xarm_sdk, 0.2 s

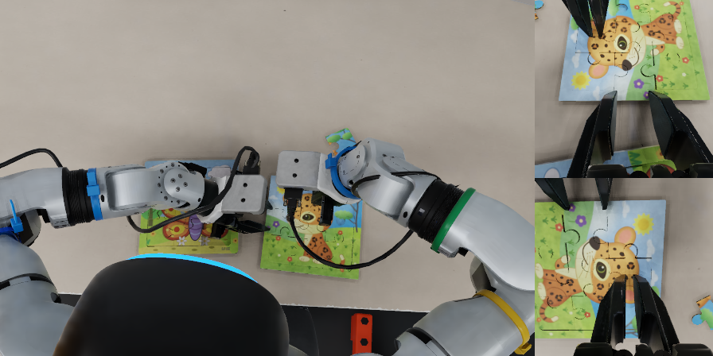R 256 -91 20, -1 30 -95, 100 1 -1, 7. L 217 -18 14, 2 -74 -67, -100 -3 1, 29. Camera 64 -44 672, 31 4 -95, 14 -99 0
right.set_servo_cartesian([256.2, -91.0, 20.3, -179.6, -17.7, 90.3])
right.set_gripper_position(68)
left.set_servo_cartesian([216.9, -18.0, 14.5, 179.5, -47.8, -88.1])
left.set_gripper_position(302)

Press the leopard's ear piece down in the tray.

right.set_servo_cartesian([257.1, -91.0, 14.1, -179.6, -17.8, 89.8])
right.set_gripper_position(63)
left.set_servo_cartesian([212.2, -12.4, 4.8, 177.5, -45.8, -86.3])
left.set_gripper_position(314)
